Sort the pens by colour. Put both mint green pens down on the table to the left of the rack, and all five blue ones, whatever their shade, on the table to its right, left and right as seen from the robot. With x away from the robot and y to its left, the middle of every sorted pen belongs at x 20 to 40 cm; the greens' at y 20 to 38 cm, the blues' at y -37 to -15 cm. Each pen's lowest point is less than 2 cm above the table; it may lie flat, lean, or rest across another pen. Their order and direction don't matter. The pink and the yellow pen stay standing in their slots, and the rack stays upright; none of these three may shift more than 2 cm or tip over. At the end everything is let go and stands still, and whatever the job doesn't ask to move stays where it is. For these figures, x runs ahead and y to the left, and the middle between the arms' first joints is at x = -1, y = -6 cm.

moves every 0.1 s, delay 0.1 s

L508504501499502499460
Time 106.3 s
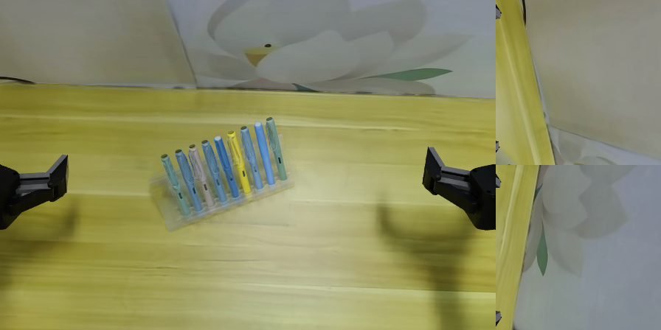C575 R569661299491559581599498513107e582654184 L432663300524560577596499471106e426650183

L516507503498504498460
L522509504494512496460
L525510504491518494474
L521509505489520493487
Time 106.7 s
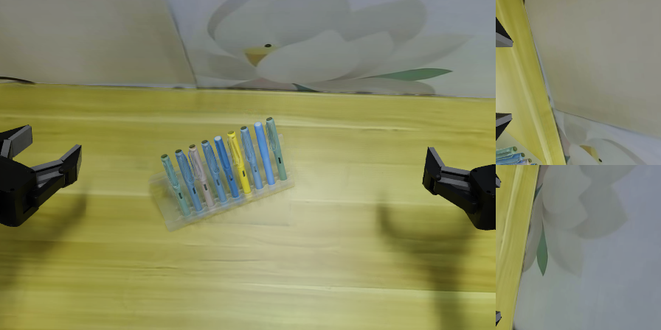C575 R569661299491559581599498513107e582654184 L440667300536563569591493459063e422650187

L521509504488521492495
L518508505489521493500
L519508505489521493500
L519509505489521493500e467476540
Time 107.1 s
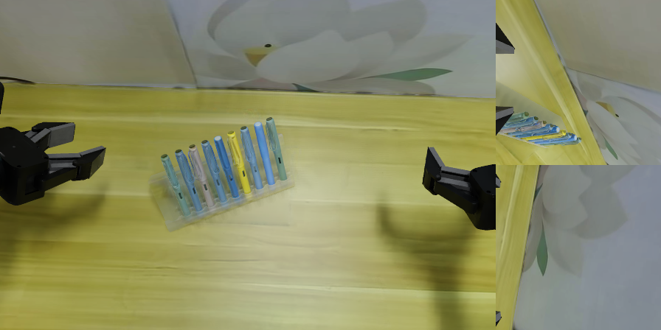C575 R569661299491559581599498513107e582654184 L449670301560567543573474437054e408644201

L519509504489522493500e471475542
L518509503488522493500
L519509504488521493500
L520509505490518494500
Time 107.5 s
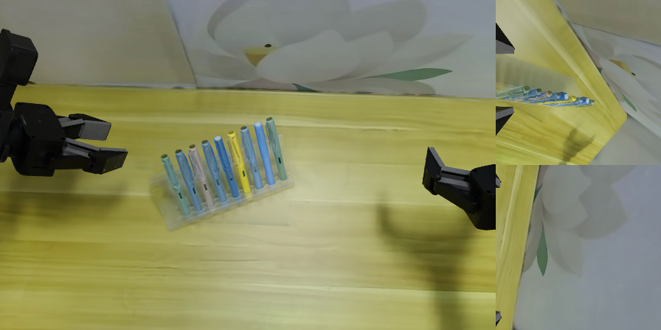C575 R569661299491559581599498513107e582654184 L457674301576564509546455423054e399636218

L520510506491516495500
L519508505495510497500
L516507505498505498500
L509503502
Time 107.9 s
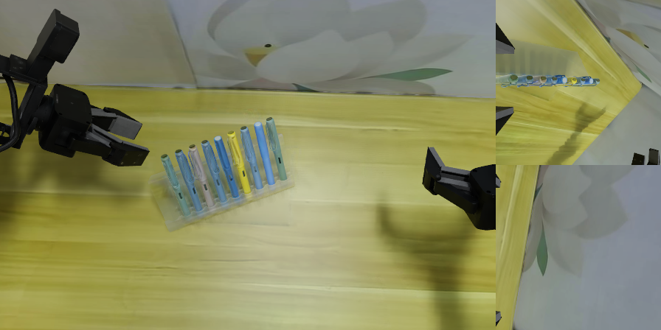C575 R569661299491559581599498513107e582654184 L465677302580559488529445422054e400634232

L503501501
hold
hold
hold
L505505499500500500479
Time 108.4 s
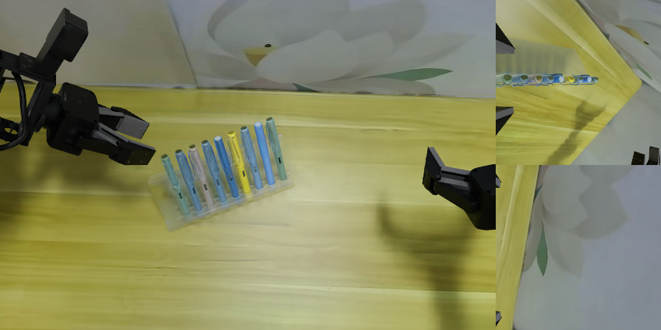C575 R569661299491559581599498513107e582654184 L466678303580559487528444422054e402634233

L510509497500500500479
L513517492500500500486
L514521489
L511520488
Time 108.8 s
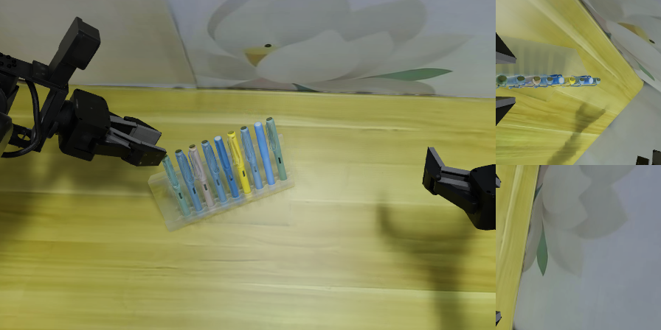C575 R569661299491559581599498513107e582654184 L470682301580559487528445421034e403636232

L507516489
L504511492
L503507494
L501503497500500500466
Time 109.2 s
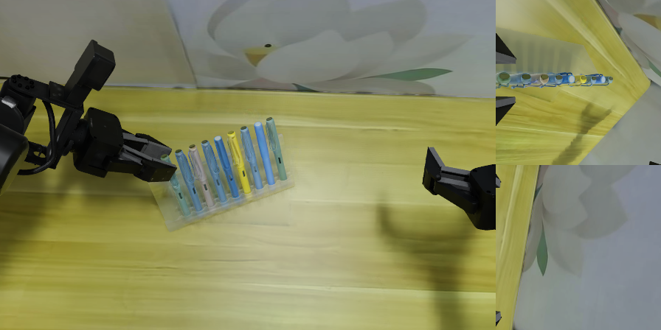C575 R569661299491559581599498513107e582654184 L472688298580559487528445422034e404639229

L501502499500500500466
L501501500500500500478
L501500500500500500489
L500500500500500500489
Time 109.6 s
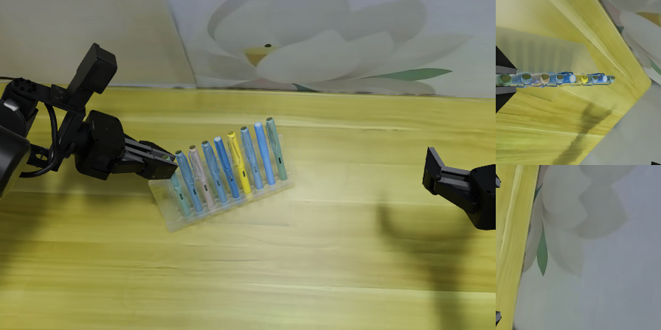C575 R569661299491559581599498513107e582654184 L472688297580559487528444422012e404639229

L500500500500500500489
L499497502
L498495504
L497487508
L495482511
L498476506
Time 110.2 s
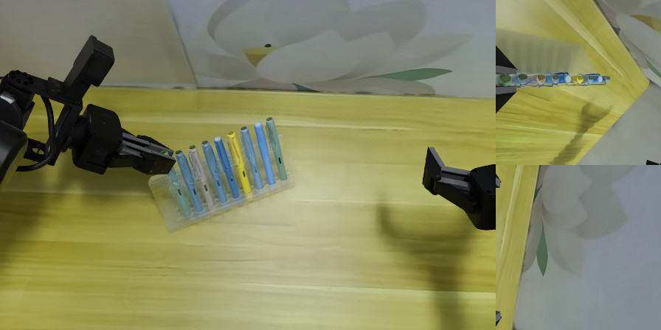C575 R569661299491559581599498513107e582654184 L472685299580559486528444422012e404638230

L501474499
L502479495
L502486494
L501494495
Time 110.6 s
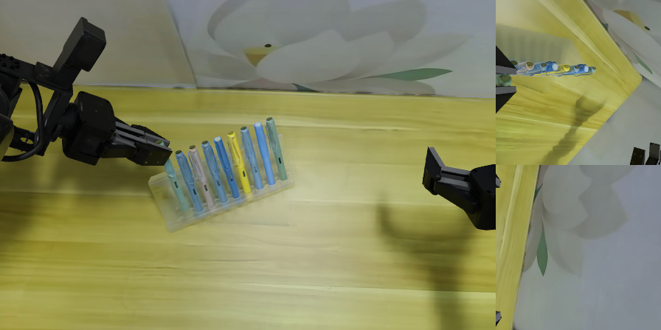C575 R569661299491559581599498513107e582654184 L472676299580559487528444422012e403636231

L500498498
hold
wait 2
L492500496500501502490
L484501493500501503490
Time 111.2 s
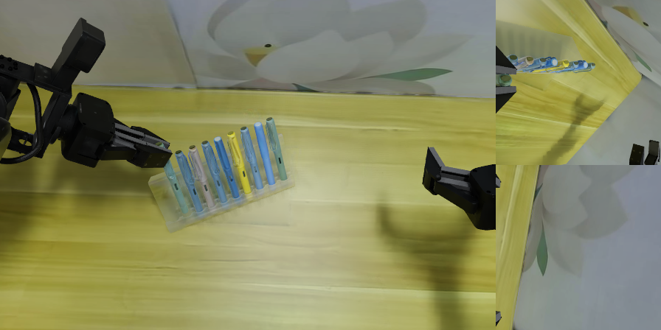C575 R569661299491559581599498513107e582654184 L472675298580559486528445422012e402635231

L475504491500504511490
L470507489499508518490
L469507490499510522490
L470509492500510523490
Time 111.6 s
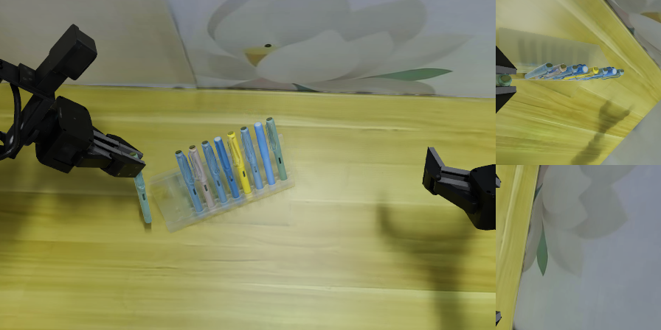C575 R569661299491559581599498513107e582654184 L461678295566573481532450419012e396628232

L472510492500510523490
L472511492499511523490
L472512492499511523490
L473514493499510522490
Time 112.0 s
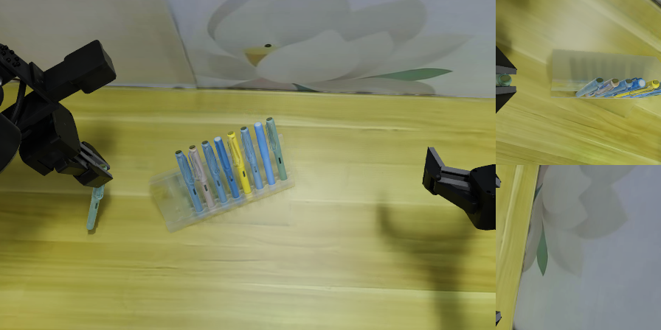C575 R569661299491559581599498513107e582654184 L448682292535590474535462414012e393620238

L475516492499510522490
L476518492499510522490
L482524491499508517490
L488531490499506513490
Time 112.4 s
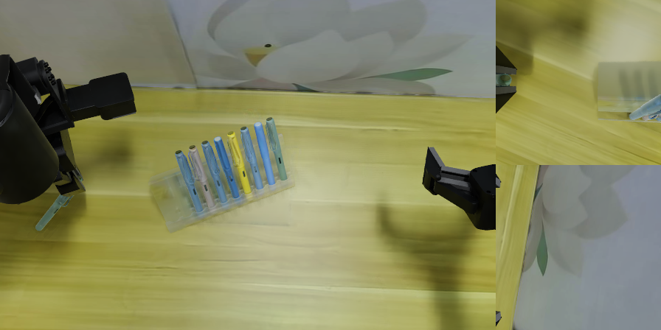C575 R569661299491559581599498513107e582654184 L437689290502596473533473409012e394616244

L496534491499503507490
L506534492
L508533493
L507533491
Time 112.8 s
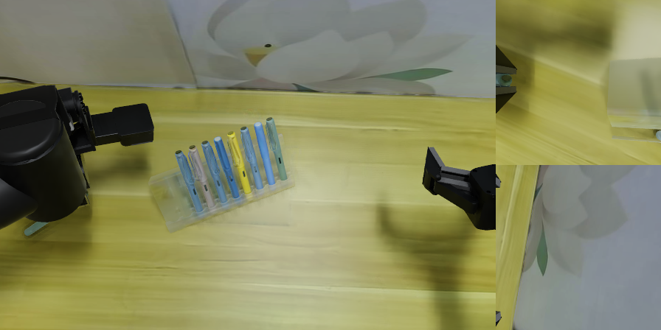C575 R569661299491559581599498513107e582654184 L436702288493596473532477408013e398621245

L505525493
L504517494
L502507497499500500522
L501502498499500500522
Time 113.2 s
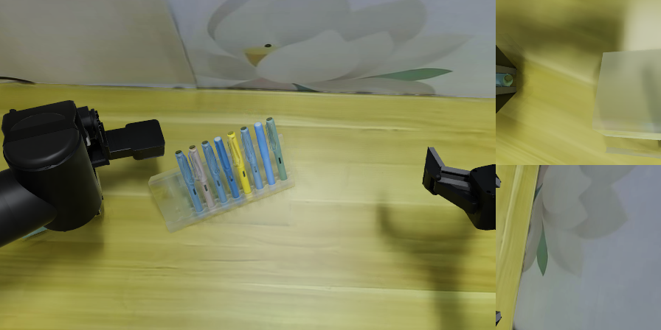C575 R569661299491559581599498513107e582654184 L438710286493596473532476408014e401626244

L501500499500500500517
L501500500500500500505
hold
hold
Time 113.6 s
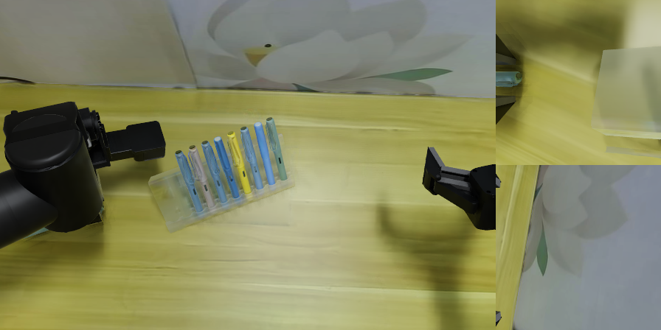C575 R569661299491559581599498513107e582654184 L438711285493596472532476408032e401626244

hold
L501491501500500500519
L501482502500500500519
L507463508501499497513
L513449510502497493500
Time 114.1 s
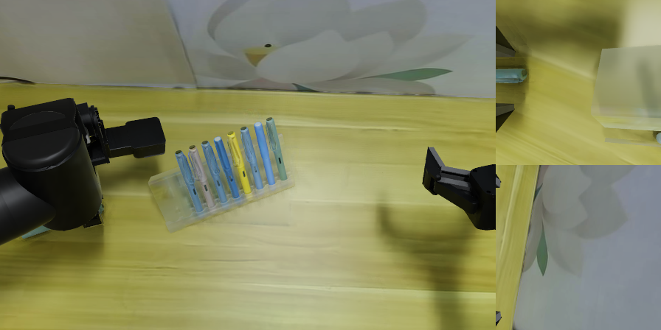C575 R569661299491559581599498513107e582654184 L439705285494596471532475409049e400624245

L522446516504494485500
L528450517505492480500
L532458517505491478500
L535465517505490477500
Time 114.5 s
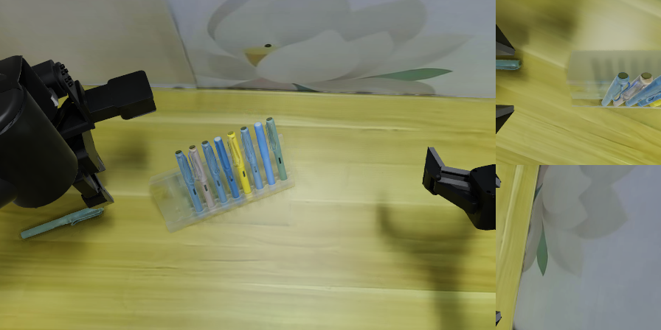C575 R569661299491559581599498513107e582654184 L449685290518595475534470411051e397620244

L538473517505490476500
L541477517505490476500
L543482517504490476500
L544486518504490476500
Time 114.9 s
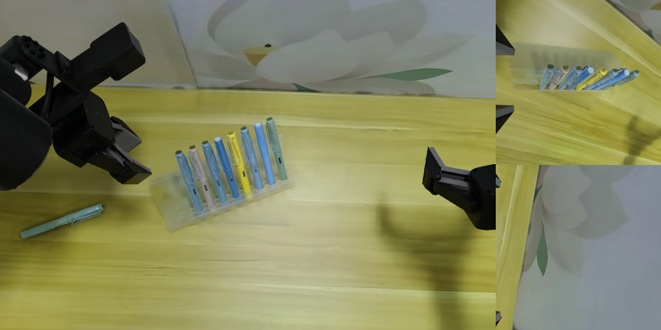C575 R569661299491559581599498513107e582654184 L466674296552584484535463414051e401630239

L544492519504490477500
L545495518504490477500
L548501519503490476500
L551506520503491476500
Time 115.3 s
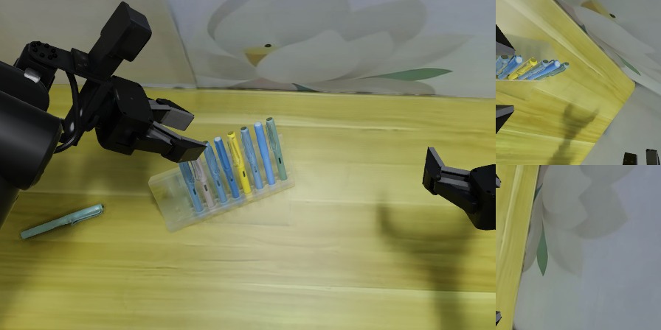C575 R569661299491559581599498513107e582654184 L486670304578563497532456416051e415645234

L547511518502493483500
L542513516500495490500
L529510512500498495500e519505506
L519507508e508501507
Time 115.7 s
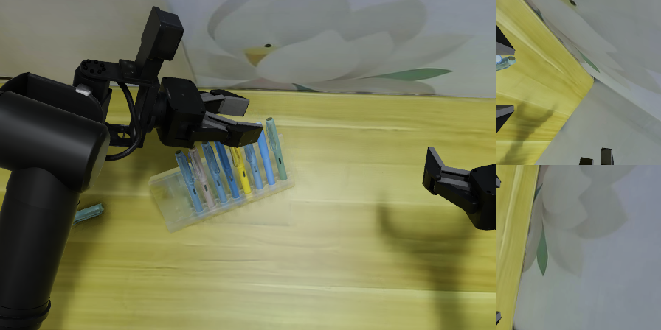C575 R569661299491559581599498513107e582654184 L504674310589544506529451418051e431654231

L506504505
L502501501
hold
hold
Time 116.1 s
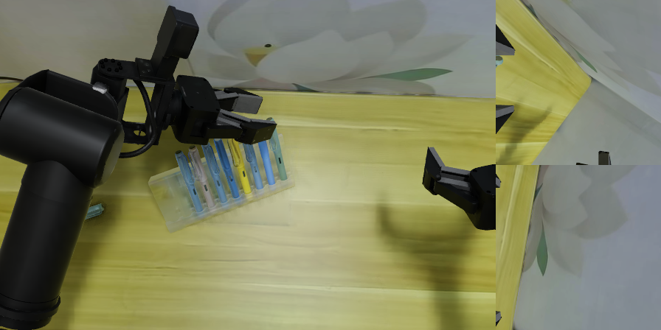C575 R569661299491559581599498513107e582654184 L507676312590544506529451418051e433654233

L503506504
L506513508
L511517505
L515518500
L513514498
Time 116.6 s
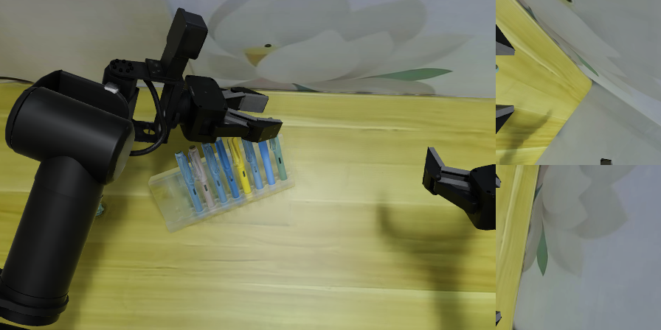C575 R569661299491559581599498513107e582654184 L510680314590544506529451418051e435655233

L508510497
L503505499500500500460e496499500
L501503499500500500460e495498500
L498502500500500501460
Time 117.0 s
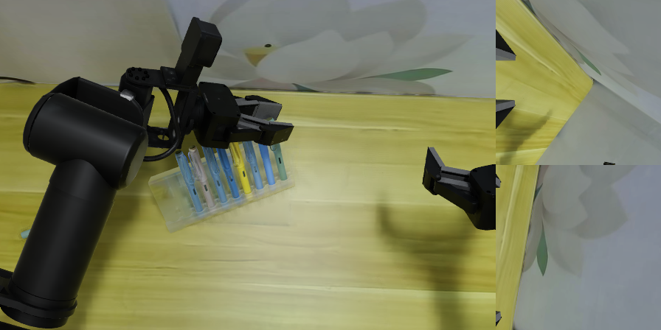C575 R569661299491559581599498513107e582654184 L513683313590543506529451418031e436655233

L500500500500500500479
L500500500500500500489
L499500500500500500489
L499500500500500500489
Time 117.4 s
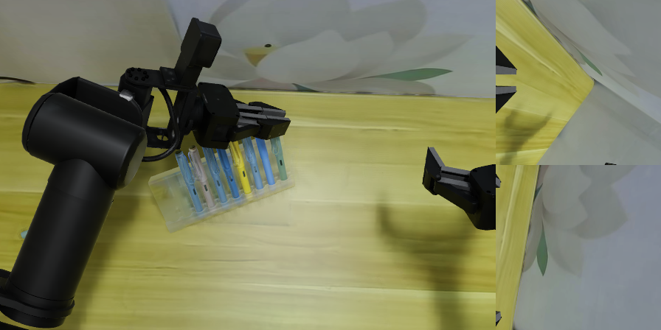C575 R569661299491559581599498513107e582654184 L513684313590543506529451418012e436655233

L500497500
L500494500
L498486504
L496479509
L498474505
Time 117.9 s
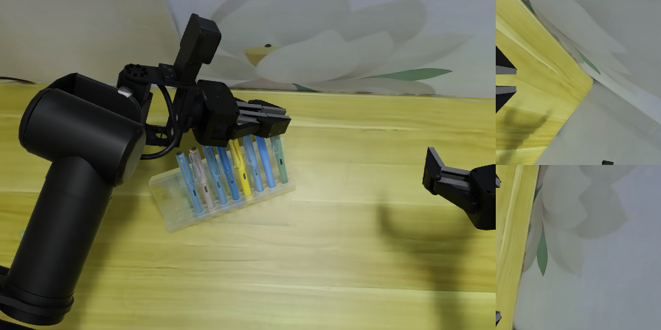C575 R569661299491559581599498513107e582654184 L513681313590544505529450418012e435655234

L501472498
L502479494e494497502
L502485494e494498500
L500494497
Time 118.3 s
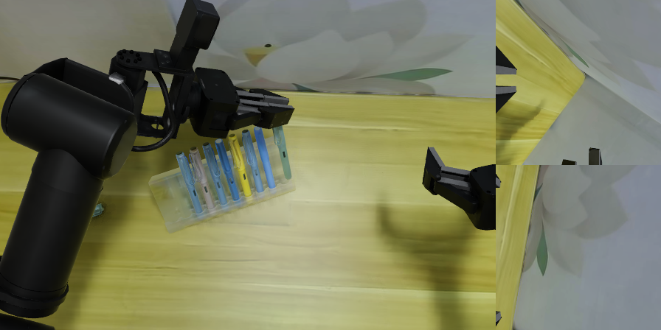C575 R569661299491559581599498513107e582654184 L513671312590543505529450418012e434654236

L501497499
hold
hold
L494498495
L488496490500500501490
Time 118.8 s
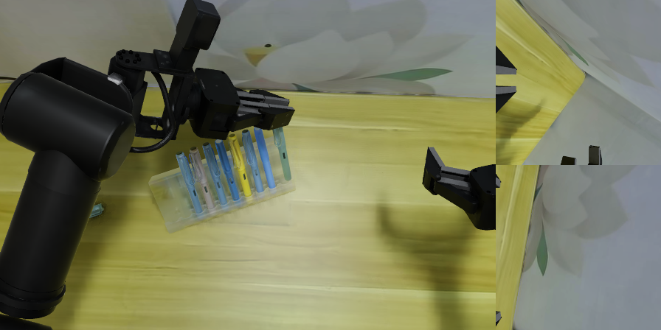C575 R569661299491559581599498513107e582654184 L513670311590543505529451418012e433653236

L471496480498503508490
L458495473498505513490
L452497478499507518490
L452500483497509521490
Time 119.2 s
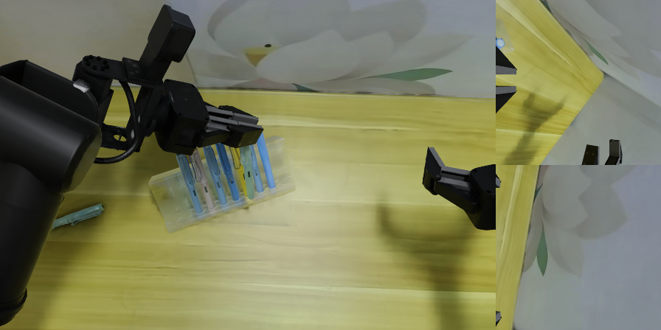C575 R569661299491559581599498513107e582654184 L500669304584555500531453418012e422649235

L452504489497509523490
L451507493498509523490
L452512496497509523490
L451516500497509523490
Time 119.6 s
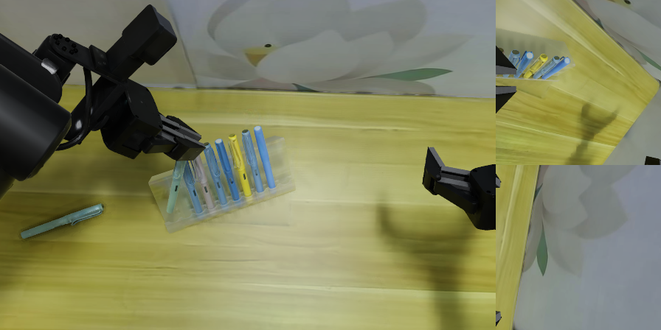C575 R569661299491559581599498513107e582654184 L481671299562578488534460415012e407634243

L452520503497509524490
L453522504497509524490
L456526505496509523490
L457529506496509523490
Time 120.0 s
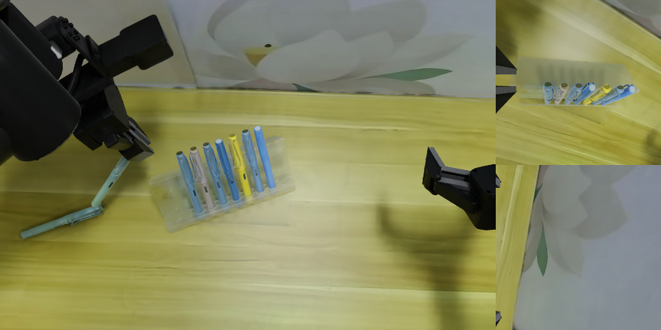C575 R569661299491559581599498513107e582654184 L462680301531593479534469411012e402620251

L461536505496508521490
L465542504497508520490
L478543498497505513490
L491541495498502506490
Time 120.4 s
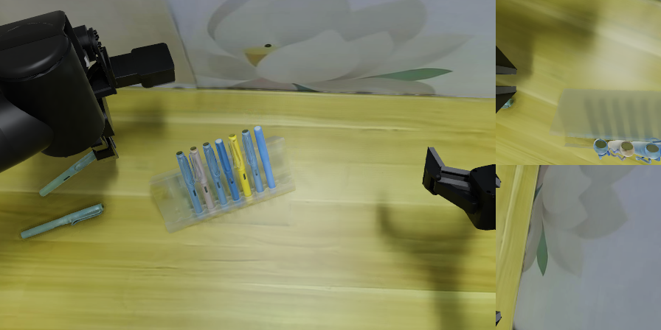C575 R569661299491559581599498513107e582654184 L447695304501597475532476409012e405617257

L500537494
L505533492
L506524494
L503517495
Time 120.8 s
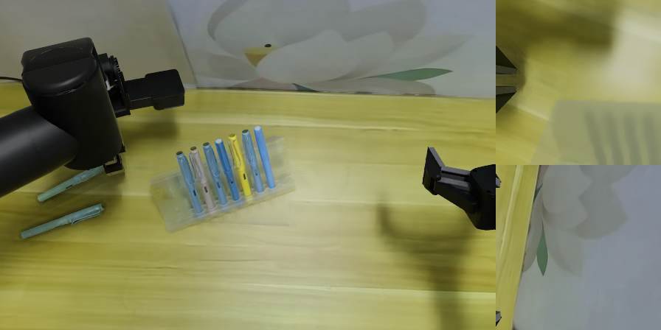C575 R569661299491559581599498513107e582654184 L447708302498597474532476408012e409622257

L501507497500500500522
L500501498500500500522
L500499499500500500518
L500499500500500500505
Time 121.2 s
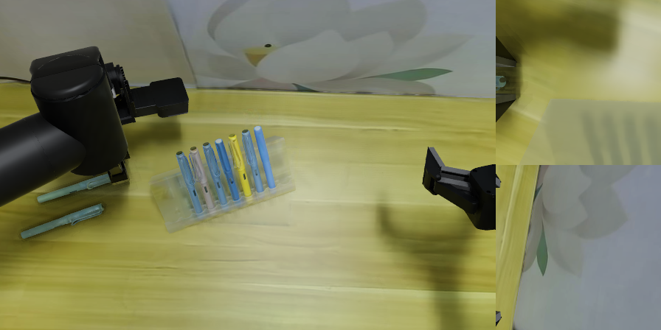C575 R569661299491559581599498513107e582654184 L448711301498597474532476408030e410624257

hold
hold
hold
hold
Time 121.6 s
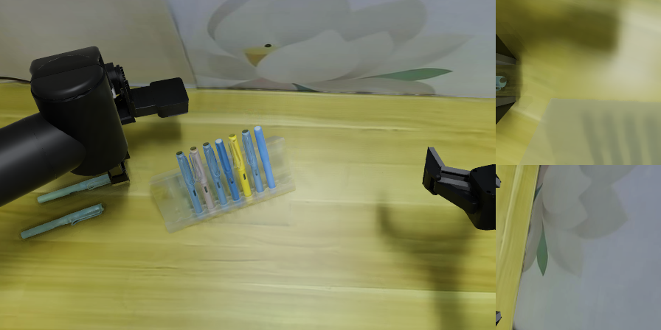C575 R569661299491559581599498513107e582655184 L448711301498597474532476408032e410624257

R491502502500499500460 L499492501
R483505505500498501460 L499485503
R467509509498490505460 L497468506
R456511511496483508460 L494454507
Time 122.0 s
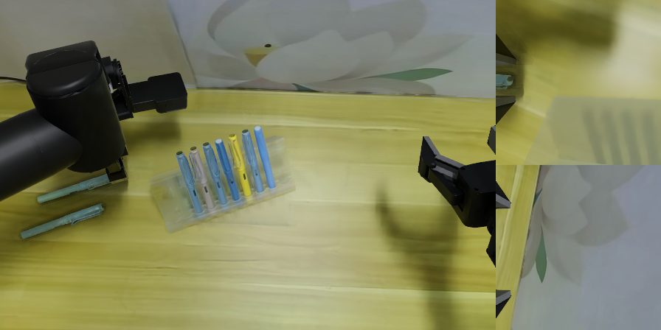C575 R564662300487559580599500517073e582655186 L448706301498596473532475409032e409621258

R458510511495479510467e528500531 L490453506
R464509510495478510479e536495532 L488459502
R475509513496479509492 L490473499
R471508511496479510500 L493483500
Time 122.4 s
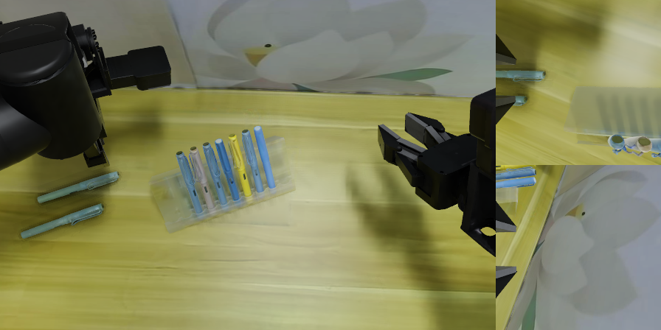C575 R547666304455559567588517545035e592655197 L444689303498596474532476408032e403613258

R469509510496478510500 L496493499
R467509509495478510500 L498498500
R468511510495478509500
R467509510496477510500
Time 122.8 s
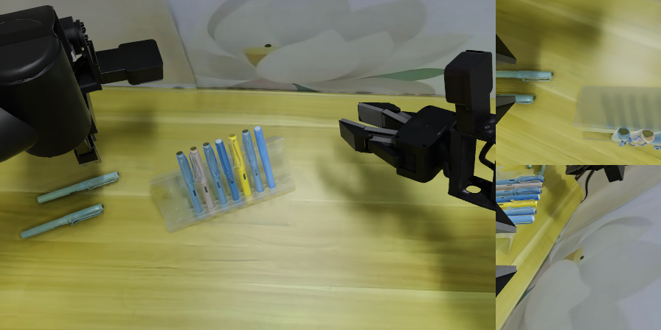C575 R533670308427552544565533568034e601651211 L443686303498597474532476408032e402610257

R468510510495478510500
R468511510495478509500
R464511511496482508500
R461511513497486506500
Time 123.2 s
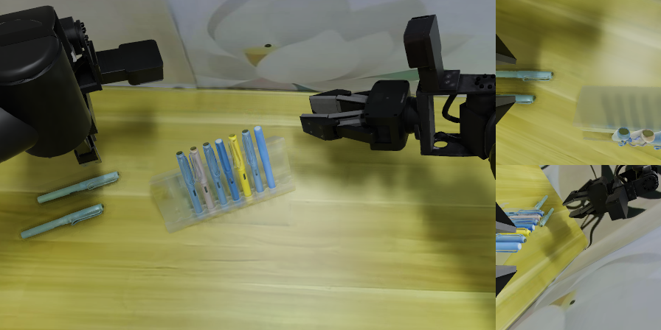C575 R520673312410541515534545582034e602648228 L443686303498597474532476408032e402610257

R468507509499491504500
R479505507500496501500
R491503503
R496500500
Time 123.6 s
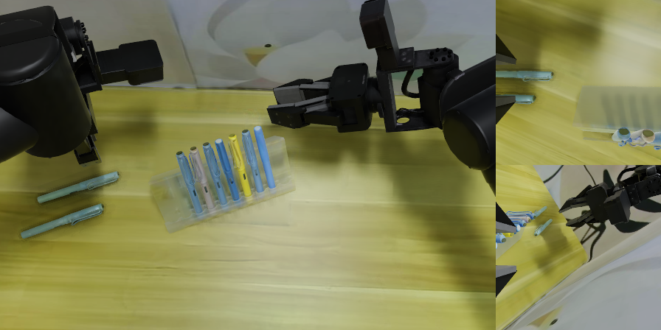C575 R509676316407537504523548584034e596647238 L443686303498597474532476408032e402610257

hold
hold
R494503499
R488506497
R484512491
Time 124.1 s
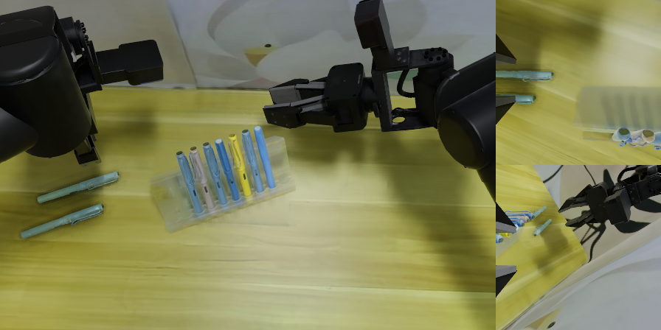C575 R508677316407537504523548585034e595648238 L443686303498597474532476408032e402610257

R485518487
R492520487
R498518489
R501512492
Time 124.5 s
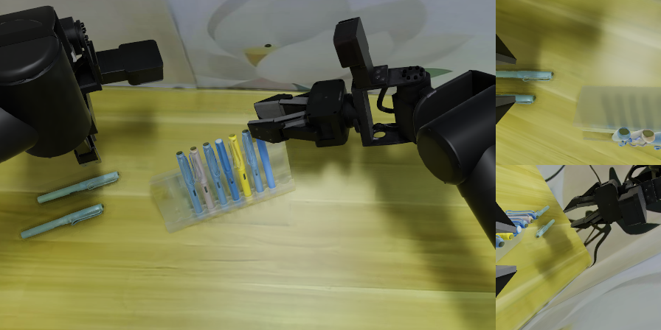C575 R503683312407537504523548585034e592650236 L443686303498597474532476408032e402610257

R501508494
R502504497500501500467
R501503499500501500467
R501501500500500500479
